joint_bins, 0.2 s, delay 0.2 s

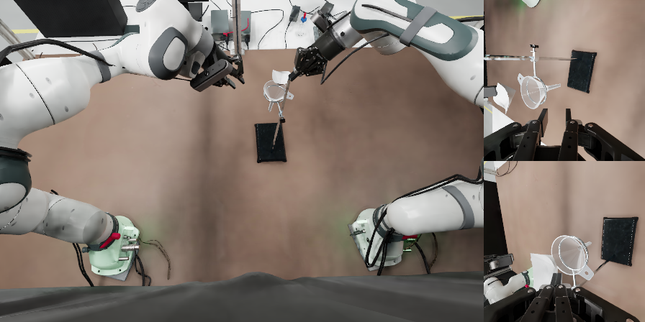R joints 18 -11 7 -119 45 112 5, 427 -162 417, -13 65 -75, -2 -76 -65, 1. L joints -17 -4 -29 -113 -27 134 139, 409 23 413, 10 -51 -85, -14 84 -52, 29. Camera -154 22 1054, 40 -1 -91, -3 -100 0

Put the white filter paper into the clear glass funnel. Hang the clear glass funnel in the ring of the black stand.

128 128 127 127 129 129 127 0 128 128 128 128 128 127 128 84
